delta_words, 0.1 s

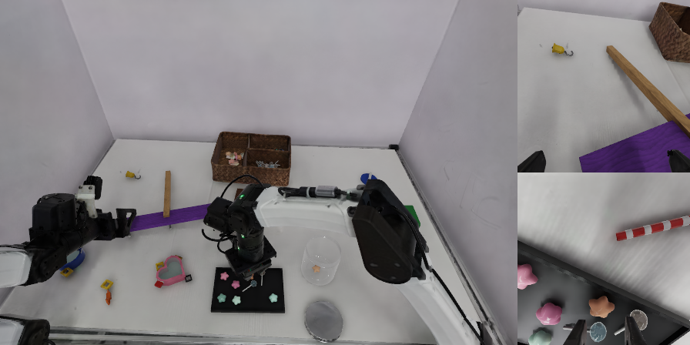R -4 662 370, 2 100 -2, 87 -1 50, 27. L -358 586 490, 17 47 87, 98 -15 -11, 93. Camera 691, 1 67 75, 100 -2 0

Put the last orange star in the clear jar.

R left 3 down 8 away 1 tipaway 1 tipleft 1 close 1 L tipaway 0
